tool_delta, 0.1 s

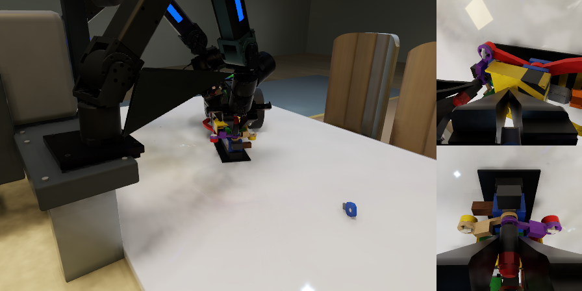R 48 285 843, -9 84 53, -99 0 -17, 19. L 4 282 921, 33 84 -43, -6 47 88, 0. Camera 383, 0 37 93, 100 0 0

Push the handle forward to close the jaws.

R500500504501501500489 L506508504495502499500
